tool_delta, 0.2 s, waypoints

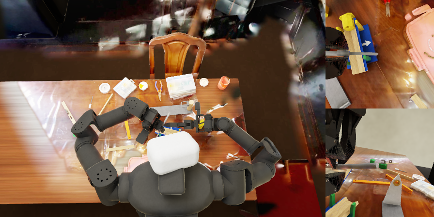R 15 1152 299, -96 29 5, 29 93 21, 23. L -20 1160 272, 16 99 -1, -83 14 53, 12. Camera 1325, 0 94 33, 100 0 0

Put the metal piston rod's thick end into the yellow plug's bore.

R502501507500500500499 L499500500500500500488
